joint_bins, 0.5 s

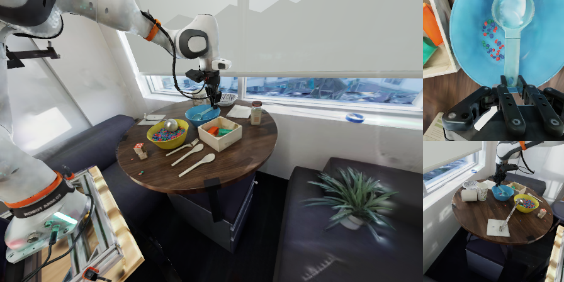R joints 3 30 -14 -89 8 119 6, 686 -98 79, 0 0 -100, 33 94 0, 22. Camera 215 -587 373, 52 60 -60, 70 -71 -10

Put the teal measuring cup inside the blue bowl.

128 128 128 128 128 128 128 0
